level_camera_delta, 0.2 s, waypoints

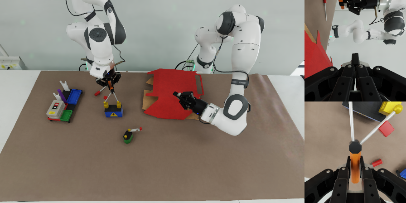R -199 767 671, 0 100 6, -92 3 -40, 18. L 151 703 579, -81 0 59, 0 -100 -1, 1. Camera 891, 3 80 60, 100 -4 0

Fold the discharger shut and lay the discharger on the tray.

R501512497501500500482 L500500500500500500501
